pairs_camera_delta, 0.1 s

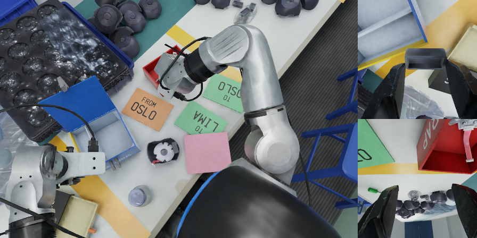R 29 -154 669, 29 -23 93, -81 -58 11, 55. L -249 124 549, -4 28 96, 11 96 -27, 38. Camera 690, 0 -31 -95

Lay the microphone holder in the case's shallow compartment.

R: position x=+0 y=+0 z=+0 grip=+1 | L: position x=-2 y=-21 z=+16 rotation rx=-2.8 ry=-6.5 rz=-10.5 grip=-11
